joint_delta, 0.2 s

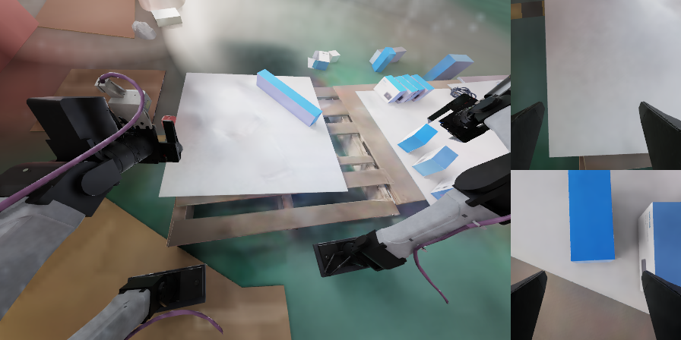R joints -47 124 111 -25 15 11, 376 -755 169, 33 -74 -58, -91 -42 1, 86. L joints -5 76 60 -21 2 2, 378 260 187, 79 -11 -60, -14 -99 0, 87. Camera 113 57 557, 39 -12 -91, -14 -99 7

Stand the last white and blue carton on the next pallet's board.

R500504508498500499501 L500500500500500500501
